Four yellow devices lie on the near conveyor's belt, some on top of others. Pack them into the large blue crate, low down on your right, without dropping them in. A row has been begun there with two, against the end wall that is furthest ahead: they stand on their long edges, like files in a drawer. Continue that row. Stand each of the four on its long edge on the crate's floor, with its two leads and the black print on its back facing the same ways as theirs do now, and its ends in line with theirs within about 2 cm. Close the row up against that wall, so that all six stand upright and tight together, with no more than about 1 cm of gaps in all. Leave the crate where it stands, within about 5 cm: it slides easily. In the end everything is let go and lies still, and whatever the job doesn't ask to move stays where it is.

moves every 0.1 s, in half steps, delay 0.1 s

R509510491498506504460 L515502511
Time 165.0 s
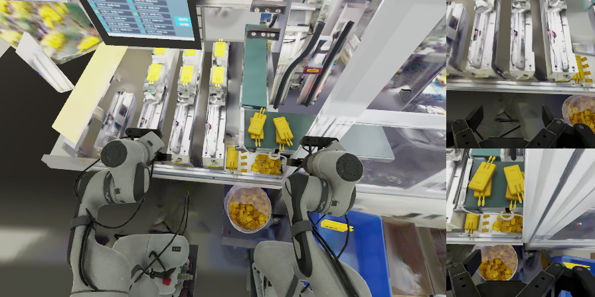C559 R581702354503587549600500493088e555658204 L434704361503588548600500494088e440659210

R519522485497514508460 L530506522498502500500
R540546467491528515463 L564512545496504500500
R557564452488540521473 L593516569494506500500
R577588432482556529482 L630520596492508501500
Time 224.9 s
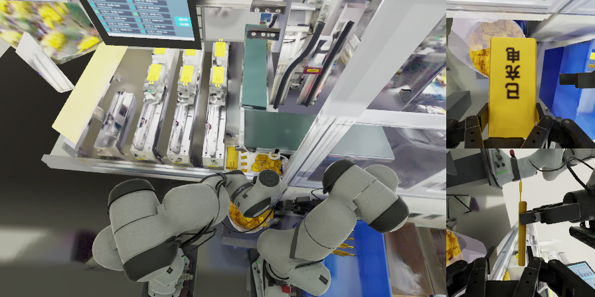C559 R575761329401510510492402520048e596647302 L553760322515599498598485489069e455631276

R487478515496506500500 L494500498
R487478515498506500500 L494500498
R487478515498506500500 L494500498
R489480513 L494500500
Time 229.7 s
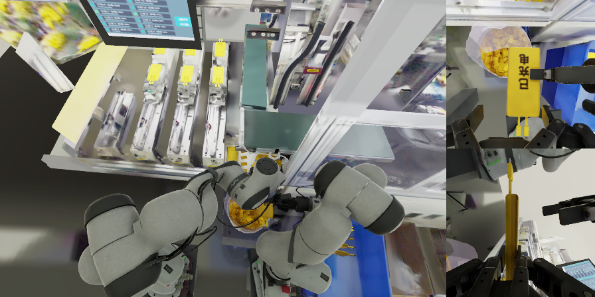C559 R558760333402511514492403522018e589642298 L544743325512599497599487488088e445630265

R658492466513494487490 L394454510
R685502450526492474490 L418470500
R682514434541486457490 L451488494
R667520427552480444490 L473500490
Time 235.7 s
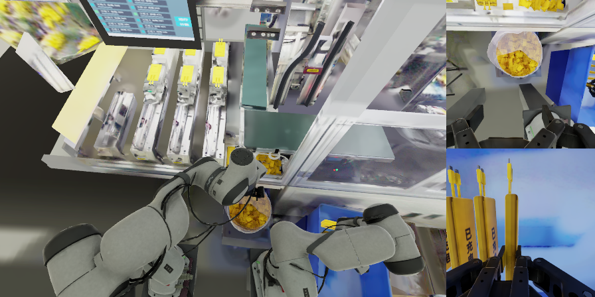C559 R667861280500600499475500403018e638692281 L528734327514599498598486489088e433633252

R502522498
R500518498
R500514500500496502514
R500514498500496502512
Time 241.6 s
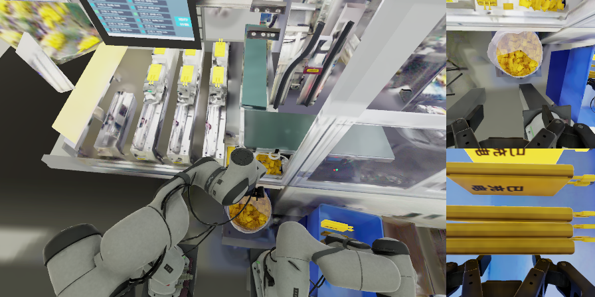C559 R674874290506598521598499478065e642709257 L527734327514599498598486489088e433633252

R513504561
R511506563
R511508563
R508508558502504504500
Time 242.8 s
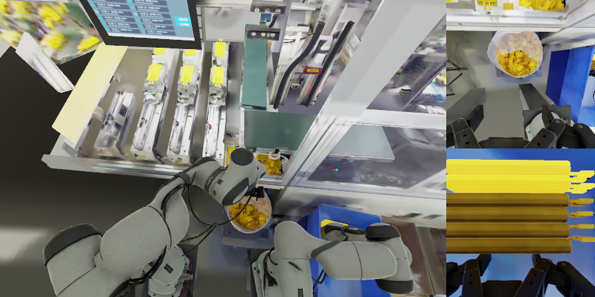C559 R678874305507598521597498478065e642710269 L527734327514599498598486489088e433633252

R498512528
R498512524
R498512524
R498510524
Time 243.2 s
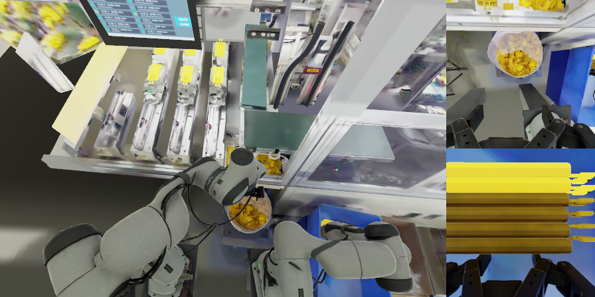C559 R678874306506598521597499477065e642710270 L527734327514599498598486489088e433633252

R500508522
R496500506
R491494487
R488462473
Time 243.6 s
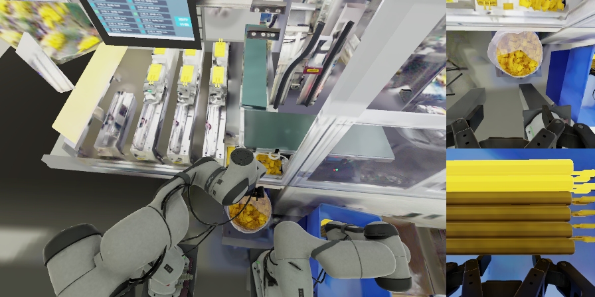C559 R678875307505598521597500477065e642710270 L527734327514599498598486489088e433633252

R485432459
R485378457
R485328455
R479290457
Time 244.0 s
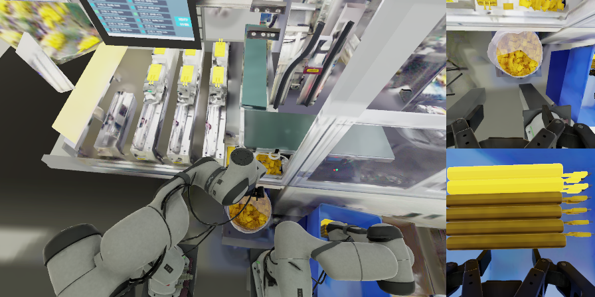C559 R679869306506597522597500474065e641705267 L527734327514599498598486489088e433633252

R471270458498494500500
R459284457496494504500
R450304454494494506500
R448350454494496506500
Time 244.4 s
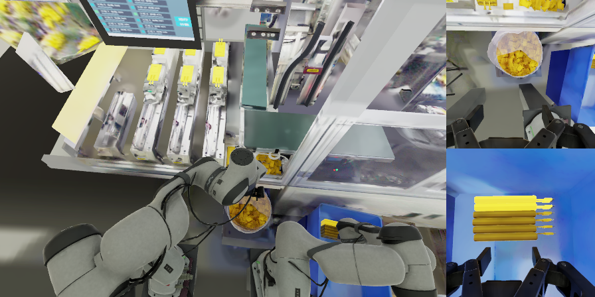C559 R682842305508597524597498475065e637682263 L527734327514599498598486489088e433633252

R451388456494498504500
R455432459494498504500
R459462463496498504500
R463478467
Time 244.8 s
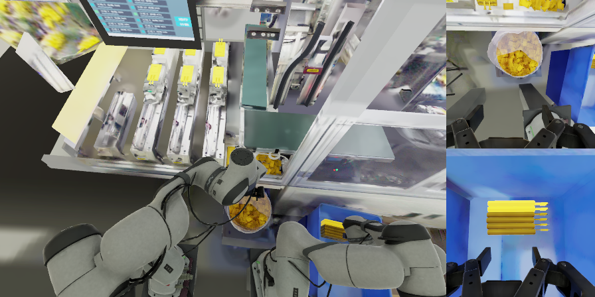C559 R680827304507597523597499476065e629668260 L527734327514599498598486489088e433633252

R470484468
R474486470
R478484470
R480484473
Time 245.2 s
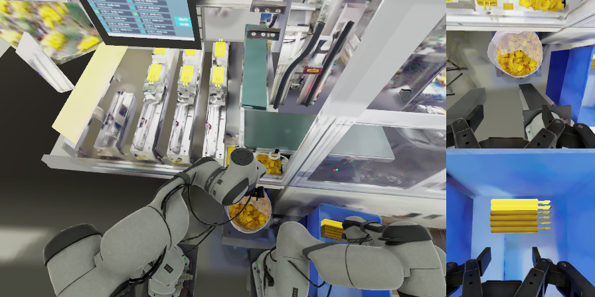C559 R678827302506597523597500476065e629667259 L527734327514599498598486489088e433633252

R487486481
R493488490
R498494500
R500498506
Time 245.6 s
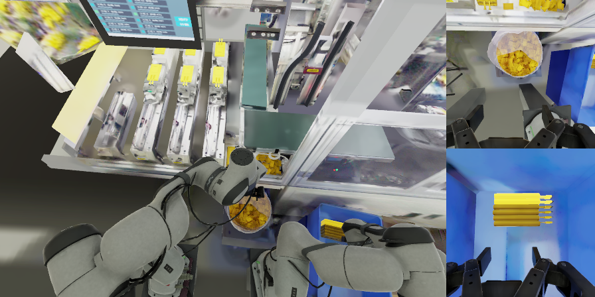C559 R676825299505597522597500477065e627664258 L527734327514599498598486489088e433633252

R502504506
R502506504
R504506502
R504506502
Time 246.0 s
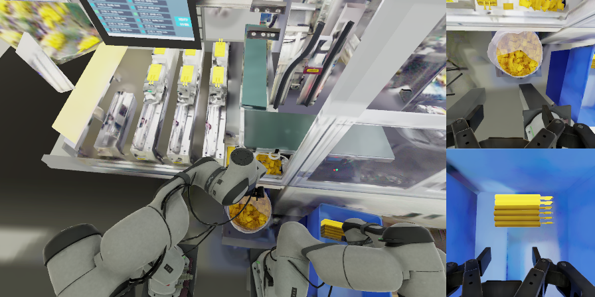C559 R675824300505597522597500477065e626664258 L527734327514599498598486489088e433633252

R504506502
R504506502
R504506502
R504506500
R504506500
R504506500
R504506500
R506504500
R506502500
R504502500
hold
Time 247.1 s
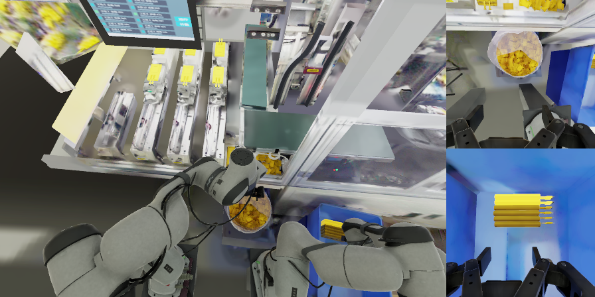C559 R676825300505597522597500477065e627664258 L527734327514599498598486489088e433633252

hold
hold
hold
hold
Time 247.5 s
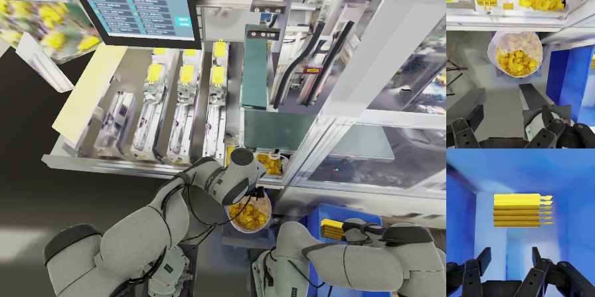C559 R676825300505597522597501477065e627664258 L527734327514599498598486489088e433633252

hold
hold
hold
hold
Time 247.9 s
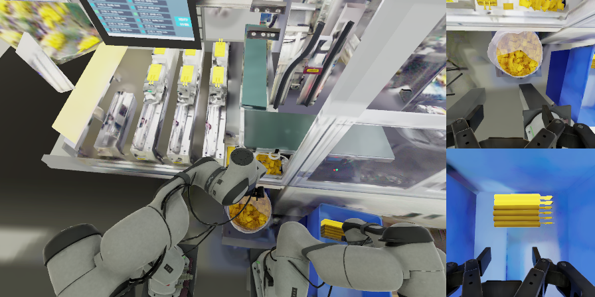C559 R676825300505597522597501477065e627664258 L527734327514599498598486489088e433633252

hold
hold
hold
hold
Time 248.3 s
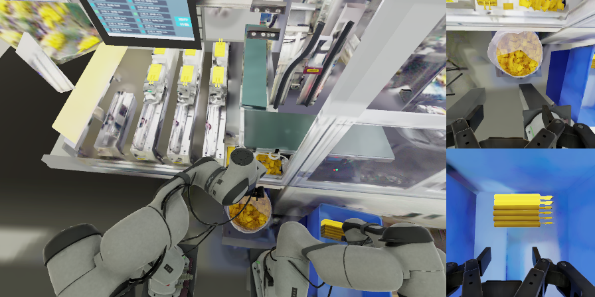C559 R676825300505597522597501477065e627664258 L527734327514599498598486489088e433633252

done
